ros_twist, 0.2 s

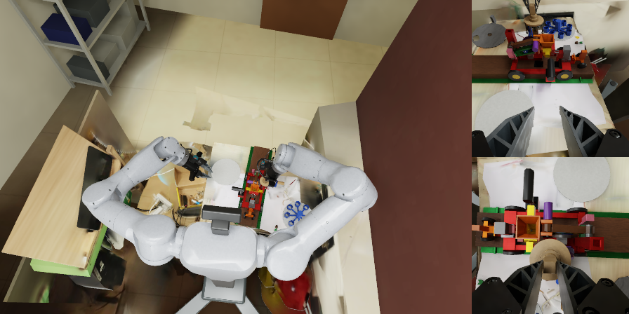R 382 -157 184, 2 25 -97, 100 -8 0, 13. L 369 109 191, -6 -71 -70, -100 9 0, 28. Camera -155 -47 1355, 48 3 -88, 10 -99 2

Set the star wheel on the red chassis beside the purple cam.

right_twist: {linear: {x: -0.002, y: 0.000, z: -0.010}, angular: {x: 0.00, y: 0.00, z: 0.00}}
right_gripper: {position: 0.000}
left_twist: {linear: {x: 0.000, y: 0.000, z: 0.000}, angular: {x: 0.00, y: 0.00, z: 0.00}}
left_gripper: {position: 0.028}
